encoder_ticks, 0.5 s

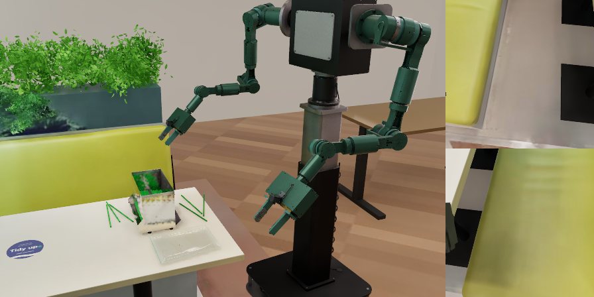R joints -104 79 115 -98 25 45 -11, 541 -456 192, 71 2 -70, 1 -100 -2, 80. L joints 79 88 -92 -78 11 44 -19, 553 458 202, 73 0 -68, 0 -100 1, 80. Torso joints 243. Base. Camera 1233 1494 896, -43 -84 -34, -89 46 0
869,2950,3361,934,2337,2563,1917,80,2945,3052,997,1158,2172,2546,1835,80,243,0,0,2048

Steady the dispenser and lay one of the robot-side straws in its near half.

869,2950,3361,934,2337,2563,1917,80,2945,3052,997,1158,2172,2546,1835,80,243,25,4,2058
